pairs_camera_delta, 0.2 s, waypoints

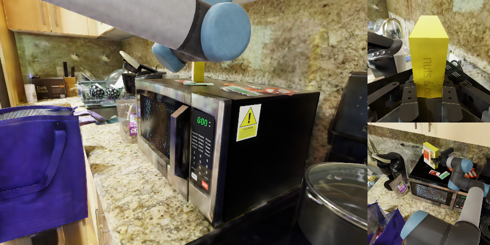R 51 -228 681, -3 6 100, 100 2 3, 28. Camera 349, 3 -96 -28

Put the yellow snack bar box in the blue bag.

position x=+1 y=-13 z=-16 rotation rx=+0.0 ry=+0.0 rz=+0.1 grip=-28
